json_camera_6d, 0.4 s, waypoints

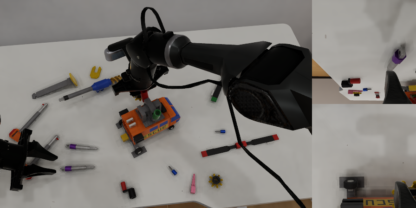R -47 -36 739, -13 34 93, 87 -40 27, 19. L -264 151 690, 69 34 64, -9 -84 53, 30. Camera 718, 0 -51 -86
{"right": {"position": [-0.047, -0.036, 0.739], "rotation": [-0.466, -0.849, 0.249, 0.875, -0.400, 0.273], "gripper": 0.019}, "left": {"position": [-0.264, 0.151, 0.690], "rotation": [-0.723, 0.421, 0.547, -0.085, -0.841, 0.535], "gripper": 0.030}}

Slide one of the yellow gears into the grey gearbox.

{"right": {"position": [-0.044, -0.036, 0.731], "rotation": [-0.465, -0.855, 0.227, 0.875, -0.406, 0.264], "gripper": 0.005}, "left": {"position": [-0.264, 0.151, 0.690], "rotation": [-0.723, 0.422, 0.547, -0.085, -0.840, 0.535], "gripper": 0.029}}
